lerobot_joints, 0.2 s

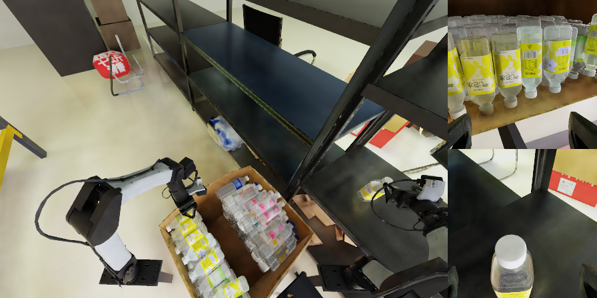R joints -55 61 37 -9 -42 -26, 267 -589 191, 90 -13 -41, -13 -99 4, 91. L joints -29 104 69 -64 20 24, 216 210 49, -30 -23 -93, -73 -57 38, 72. Camera -43 51 791, 62 2 -78, 2 -100 -1
{"right_j1.pos": -55.3, "right_j2.pos": 61.2, "right_j3.pos": 37.4, "right_j4.pos": -9.4, "right_j5.pos": -41.9, "right_j6.pos": -26.1, "right_grip.pos": 93, "left_j1.pos": -29.5, "left_j2.pos": 103.9, "left_j3.pos": 68.7, "left_j4.pos": -63.9, "left_j5.pos": 20.3, "left_j6.pos": 24.2, "left_grip.pos": 73}

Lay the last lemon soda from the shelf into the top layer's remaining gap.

{"right_j1.pos": -51.5, "right_j2.pos": 65.2, "right_j3.pos": 32.9, "right_j4.pos": 3.9, "right_j5.pos": -38.4, "right_j6.pos": -20.6, "right_grip.pos": 93, "left_j1.pos": -29.5, "left_j2.pos": 103.9, "left_j3.pos": 68.7, "left_j4.pos": -63.9, "left_j5.pos": 20.3, "left_j6.pos": 24.2, "left_grip.pos": 74}
